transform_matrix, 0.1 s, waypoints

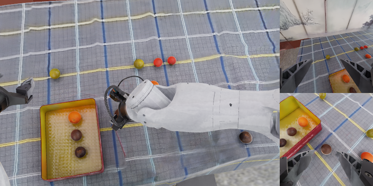R 393 30 64, 31 30 -90, 71 -71 0, 63. L 460 301 239, 78 -21 -59, -27 -96 -1, 79. Camera 89 15 901, 40 -5 -92, -13 -99 0
right matrix: 0.639 0.707 0.305 0.393 0.640 -0.708 0.299 0.030 0.428 0.004 -0.904 0.064; gripper: 0.063
left matrix: 0.564 -0.271 0.780 0.460 -0.171 -0.962 -0.211 0.301 0.808 -0.014 -0.589 0.239; gripper: 0.079

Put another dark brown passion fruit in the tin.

right matrix: 0.638 0.708 0.304 0.392 0.640 -0.706 0.302 0.028 0.428 0.002 -0.904 0.060; gripper: 0.064
